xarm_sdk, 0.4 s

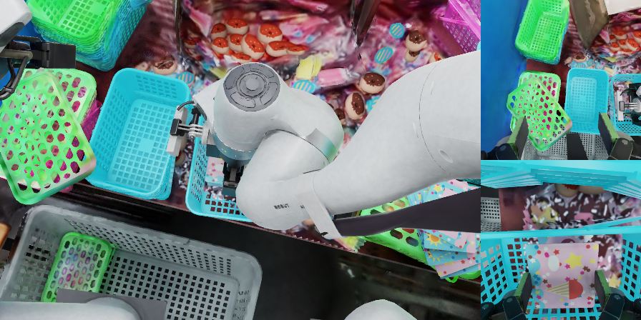R 335 42 44, -1 9 -100, 100 -2 -1, 80. L 350 292 389, 47 1 -88, 0 -100 -1, 87. Camera 68 -4 954, 29 3 -96, 12 -99 0
right.set_servo_cartesian([334.7, 41.5, 44.1, -179.5, -5.1, 88.6])
right.set_gripper_position(775)
left.set_servo_cartesian([350.3, 292.4, 389.1, -179.2, -28.2, -0.4])
left.set_gripper_position(849)

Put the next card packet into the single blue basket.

right.set_servo_cartesian([331.9, 40.7, 21.6, -179.8, -5.1, 89.3])
right.set_gripper_position(674)
